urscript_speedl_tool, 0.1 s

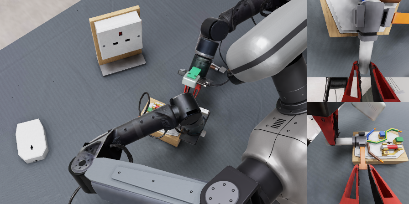R 108 1045 589, -33 68 -66, -89 1 45, 15. L 139 1056 489, 25 95 19, 42 -28 86, 19. Camera 1132, 0 87 49, 100 0 0

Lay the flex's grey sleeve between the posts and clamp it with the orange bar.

speedl(in_tool([0.000, 0.000, 0.000, 0.00, 0.00, 0.00]), a=5) # right
rq_move(255) # right
speedl(in_tool([0.004, -0.006, 0.008, 0.00, 0.00, 0.00]), a=5) # left
rq_move(255) # left
